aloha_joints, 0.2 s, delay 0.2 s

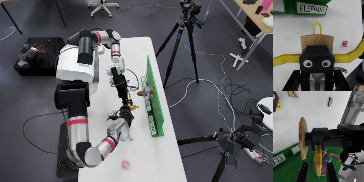R joints -12 -77 34 -126 70 -25 -89, 242 -125 249, 19 81 -56, -16 59 79, 28. L joints -60 51 -76 -127 29 47 -3, 233 -23 205, 18 -59 -78, -17 -80 57, 56. Camera 231 -695 1285, 7 57 -82, 99 -13 0
[-1.040, 0.883, -1.328, -2.222, 0.507, 0.822, -0.045, 0.64, -0.210, -1.346, 0.587, -2.191, 1.228, -0.437, -1.554, 0.32]

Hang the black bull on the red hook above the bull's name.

[-0.835, 0.862, -1.189, -2.185, 0.688, 0.734, -0.255, 0.17, -0.209, -1.346, 0.586, -2.191, 1.228, -0.437, -1.554, 0.33]
